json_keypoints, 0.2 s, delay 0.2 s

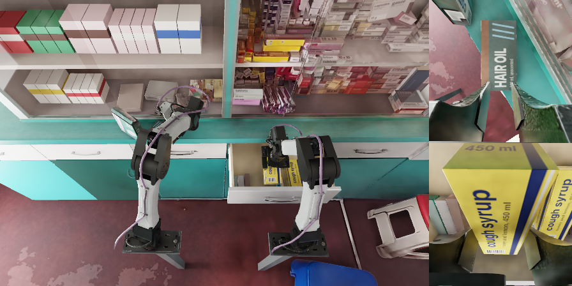R 351 -227 140, 29 1 -96, 3 -100 0, 66. L 462 233 275, 41 66 -63, 87 -48 6, 34. Camera -165 26 1185, 53 2 -85, 2 -100 -1
{"right": {"points": [316.1, -227.9, 254.8, 349.7, -184.1, 139.9, 352.0, -270.4, 140.0]}, "left": {"points": [413.1, 154.2, 350.7, 485.7, 220.1, 276.5, 438.7, 246.1, 273.1]}}

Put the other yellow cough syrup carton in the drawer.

{"right": {"points": [313.9, -228.1, 261.7, 345.2, -186.0, 146.6, 347.4, -265.6, 145.7]}, "left": {"points": [413.3, 154.2, 350.8, 486.2, 219.9, 276.6, 439.0, 246.0, 273.1]}}
